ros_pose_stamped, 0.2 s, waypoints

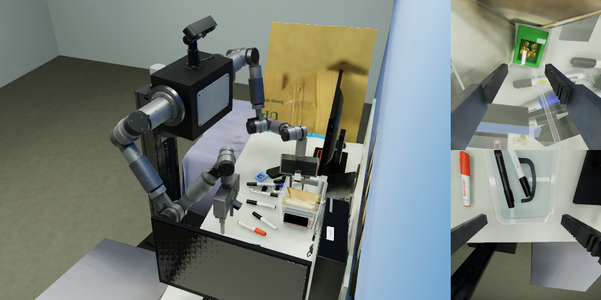R 381 -237 179, 1 0 -100, 21 -98 0, 91. L 471 209 61, 1 0 -100, -94 -35 -1, 46. Base. Camera 981 -1209 1285, -44 70 -56, 85 53 0
right_pose: {position: {x: 0.3810, y: -0.2365, z: 0.1794}, orientation: {x: 0.994, y: 0.106, z: 0.003, w: 0.000}}
right_gripper: {position: 0.0913}
left_pose: {position: {x: 0.4706, y: 0.2088, z: 0.0612}, orientation: {x: -0.821, y: 0.571, z: -0.001, w: 0.003}}
left_gripper: {position: 0.0463}
base: {forward: 0.0000, left: 0.0000, turn_left: 0.000}

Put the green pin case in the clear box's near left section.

right_pose: {position: {x: 0.3821, y: -0.2360, z: 0.1791}, orientation: {x: 0.995, y: 0.105, z: 0.003, w: 0.000}}
right_gripper: {position: 0.0920}
left_pose: {position: {x: 0.4698, y: 0.2091, z: 0.0671}, orientation: {x: -0.822, y: 0.569, z: 0.002, w: 0.001}}
left_gripper: {position: 0.0458}
base: {forward: -0.0002, left: 0.0000, turn_left: 0.000}
